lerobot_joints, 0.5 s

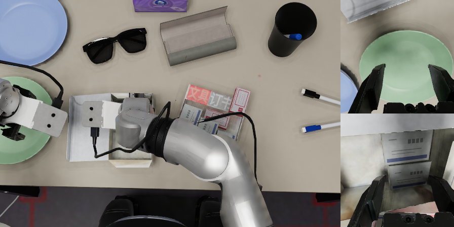R joints -103 0 95 37 56 62 30, 300 54 36, 23 -1 -97, 97 0 23, 57. L joints -105 81 -114 15 -18 -10 -70, 277 272 83, 0 0 -100, -96 29 0, 57. Camera 94 -10 905, 24 1 -97, 3 -100 0
{"right_j1.pos": -103.3, "right_j2.pos": 0.2, "right_j3.pos": 95.2, "right_j4.pos": 36.8, "right_j5.pos": 56.0, "right_j6.pos": 61.8, "right_j7.pos": 30.4, "right_grip.pos": 70, "left_j1.pos": -104.7, "left_j2.pos": 81.0, "left_j3.pos": -114.1, "left_j4.pos": 15.5, "left_j5.pos": -18.2, "left_j6.pos": -10.4, "left_j7.pos": -69.5, "left_grip.pos": 70}

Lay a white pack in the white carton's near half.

{"right_j1.pos": -109.8, "right_j2.pos": -6.0, "right_j3.pos": 89.7, "right_j4.pos": 25.8, "right_j5.pos": 61.3, "right_j6.pos": 70.0, "right_j7.pos": 28.3, "right_grip.pos": 82, "left_j1.pos": -104.9, "left_j2.pos": 81.0, "left_j3.pos": -114.1, "left_j4.pos": 14.6, "left_j5.pos": -18.4, "left_j6.pos": -9.5, "left_j7.pos": -69.4, "left_grip.pos": 69}
